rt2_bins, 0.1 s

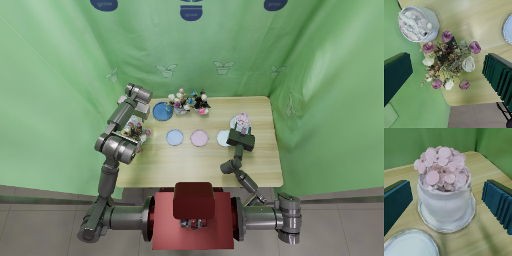R 485 -303 130, 83 -29 -47, -33 -94 -1, 74. L 489 303 257, 3 16 -99, -32 -94 -16, 74. Camera 38 14 1246, 37 -1 -93, 0 -100 1

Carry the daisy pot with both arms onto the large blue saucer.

0 128 128 128 128 128 128 2 132 131 123 129 124 147 0
